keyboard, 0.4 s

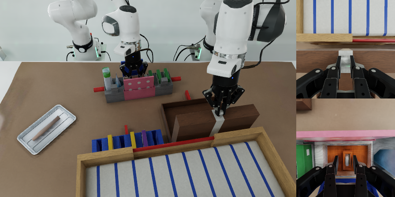R -64 776 707, 6 96 -27, -99 1 -17, 35. L 246 584 390, 6 94 -34, -99 1 -17, 19. Camera 860, 0 80 60, 100 0 0

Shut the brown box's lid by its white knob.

R> a2 r51 w10 z5 L> a8 f5 w47 x19
